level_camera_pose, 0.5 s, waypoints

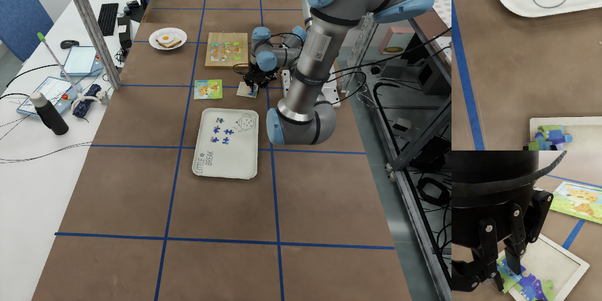R 159 966 1134, -65 64 -40, -53 0 85, 0. L 140 966 1075, 0 100 0, -97 0 24, 25. Camera 984, -1 81 59, 100 1 0
R540741533435564460447500585000 L535742519500600500403500524025

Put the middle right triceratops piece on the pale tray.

R540741534436564459446500584000 L535738519500600500403500522012
